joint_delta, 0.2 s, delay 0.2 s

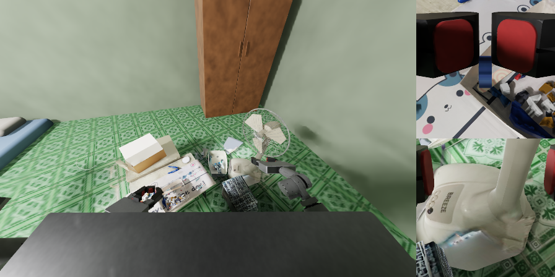R joints 102 -90 73 85 -14 -52 -157, 693 -422 153, 73 -3 -68, -2 -100 2, 106. L joints -109 -31 8 109 55 -50 62, 477 373 116, 76 -26 -59, -31 -95 1, 2. Torso joints 267. Base. Camera 134 -1 952, 71 1 -70, 0 -100 -1

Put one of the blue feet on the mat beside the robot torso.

L502530508497529516468498 B500500500
